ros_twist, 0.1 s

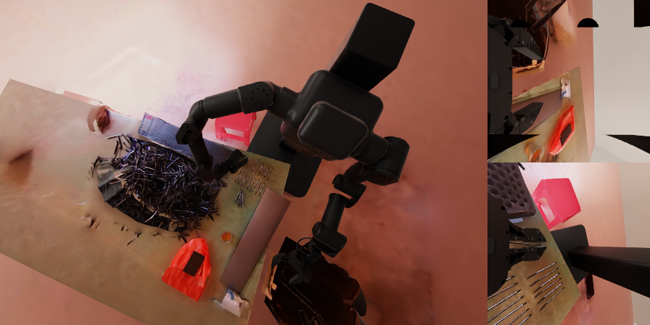R 124 -239 19, -61 20 -77, 31 95 0, 12. L 599 212 154, 82 -17 -54, -18 -98 3, 108. Camera 341 -132 1186, -16 -8 -98, -47 88 0

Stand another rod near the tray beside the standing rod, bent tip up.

right_twist: {linear: {x: 0.000, y: -0.003, z: -0.004}, angular: {x: 0.00, y: 0.00, z: 0.00}}
right_gripper: {position: 0.006}
left_twist: {linear: {x: 0.000, y: 0.000, z: 0.000}, angular: {x: 0.00, y: 0.00, z: 0.00}}
left_gripper: {position: 0.108}
